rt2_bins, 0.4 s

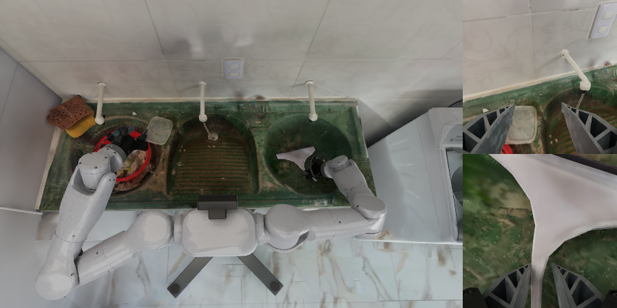R 307 -432 -91, 23 36 -90, 62 -77 -15, 19. L 353 288 341, 79 -24 -56, -29 -96 0, 49. Camera -31 -30 1205, 32 -1 -95, -2 -100 1

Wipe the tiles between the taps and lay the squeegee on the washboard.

0 146 181 181 206 108 129 255 132 98 107 85 123 107 126
